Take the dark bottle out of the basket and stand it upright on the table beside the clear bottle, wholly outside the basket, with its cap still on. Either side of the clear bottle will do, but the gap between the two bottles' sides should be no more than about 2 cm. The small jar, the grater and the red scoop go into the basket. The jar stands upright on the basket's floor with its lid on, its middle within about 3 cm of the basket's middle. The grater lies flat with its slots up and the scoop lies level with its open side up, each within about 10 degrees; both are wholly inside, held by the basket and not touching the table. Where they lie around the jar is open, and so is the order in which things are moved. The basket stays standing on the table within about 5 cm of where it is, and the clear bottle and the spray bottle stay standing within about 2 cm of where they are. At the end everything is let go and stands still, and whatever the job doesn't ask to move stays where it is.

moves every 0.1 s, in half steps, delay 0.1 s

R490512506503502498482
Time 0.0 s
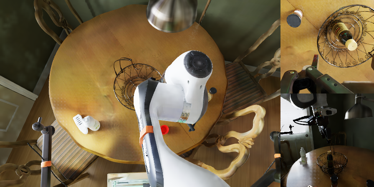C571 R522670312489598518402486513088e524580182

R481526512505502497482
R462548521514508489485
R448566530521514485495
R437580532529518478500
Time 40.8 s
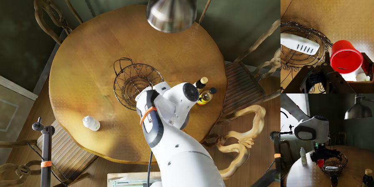C571 R512713302470595508468497405054e522580203

R439532603495578503490
R443552594495578503490
R439572580495576503490
R435584573496574500490
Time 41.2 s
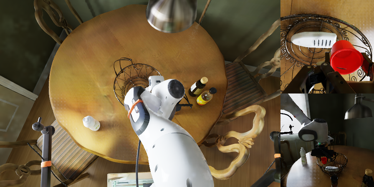C571 R504717315473595517435496424054e520582214

R431582566495564496490
R428576566496556493490
R424562568494546490490
R429554572494540487490
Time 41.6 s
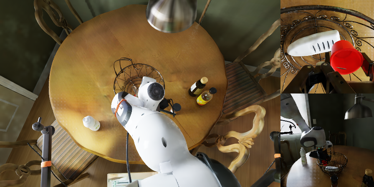C571 R496729320481596521416495445054e517586227

R443546571495532489490
R452540567497524488490
R473540559499516491490
R487540551500510493490
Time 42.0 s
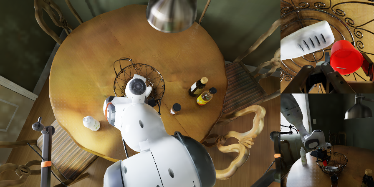C571 R486737326489597520409498460054e509592236

R496536540501506497490
R502532534502504496490
R501524528
R498518523
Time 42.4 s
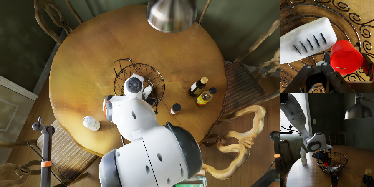C571 R485745330492598519407499462054e505598243

R495508522
R494504518
R495504515
R495504515
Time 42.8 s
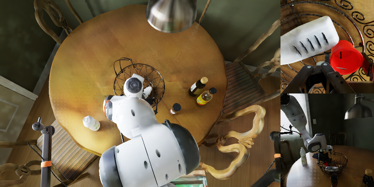C571 R485746331492598520407500463054e504599244

R495504515
R497504514
R498504508
R499504506
R499504503
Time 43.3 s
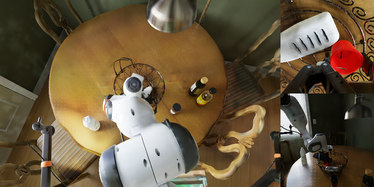C571 R484746333492598520407500463054e504600245

R499504503
R501504502
R501504502
R501502502500500500514
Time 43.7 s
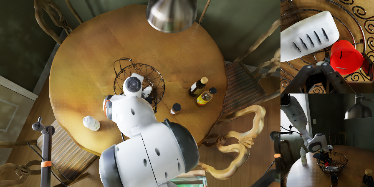C571 R484746333492598520407500463054e504600245

R500502500500500500510
R502494499500500500510
R501484497500500500505
R504460495
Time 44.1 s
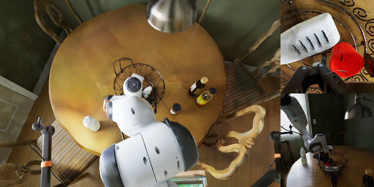C571 R484747333492598520407500463064e504600245

R505440492
R516428483503498501500
R523420472504498502500
R544422454504494502500
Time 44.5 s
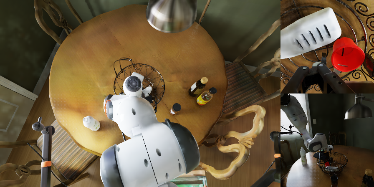C571 R485744334492597522407501464064e505599244

R562424441507488503500
R583416432509480504500
R596406431512476504500
R608390431513470506500
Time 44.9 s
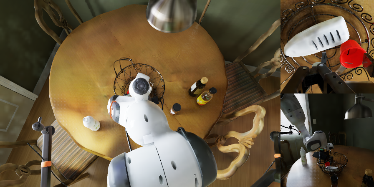C571 R493737330490597524409501460064e511593238

R615378431515466505500
R621384425513464506500
R621394418513462506500
R626414411512462509500
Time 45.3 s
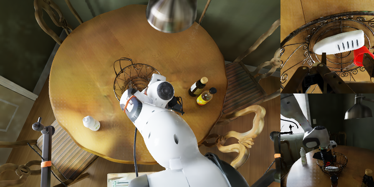C571 R511725325484595528415501448064e521586226

R630428406514460510500
R633444406512460512500
R633450411513460513500
R618458420514464515500
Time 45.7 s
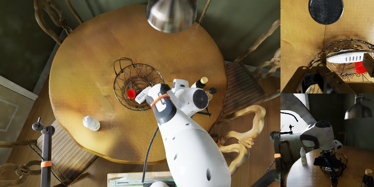C571 R534718315477593528425501434064e525581214

R602462430514466515500
R574472445513470513500
R553478460512472512500
R523490481510478508500
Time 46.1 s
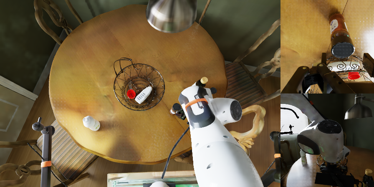C571 R552717304468591527435499424064e529581210

R501504494509482506500
R489504502506486506500
R484500505506490506500
R485490509506494506500
